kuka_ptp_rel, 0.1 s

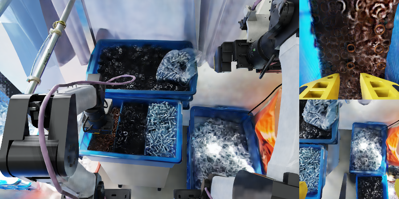R joints -13 76 98 -83 -5 -12, 272 -219 324, 48 -2 -87, 0 -100 2, 94. L joints 1 90 43 -41 -2 4, 235 179 16, 3 3 -100, -6 -100 -3, 24. Camera -87 9 710, 55 0 -83, 0 -100 0

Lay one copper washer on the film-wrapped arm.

L: PTP_REL {A1 0.06, A2 0.10, A3 0.09, A4 -0.06, A5 0.06, A6 0.14}
L: GRIP(22.8)
